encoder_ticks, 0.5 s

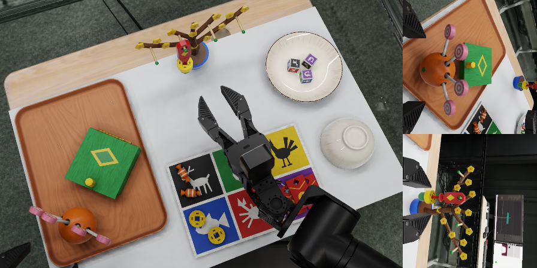R joints 3 -29 49 -105 -15 -3 -25, 431 10 127, 88 43 -19, 45 -89 5, 42. L joints 97 42 24 -126 28 -17 -3, 129 320 90, 68 -29 -68, -39 -92 0, 95. Camera 150 39 877, 26 0 -96, -1 -100 0
2084,1722,2606,859,1881,2017,1768,42,3148,2523,2318,611,2364,1853,2018,95

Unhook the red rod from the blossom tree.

2026,1848,2610,982,1898,1988,1741,42,3148,2523,2318,611,2364,1853,2018,95
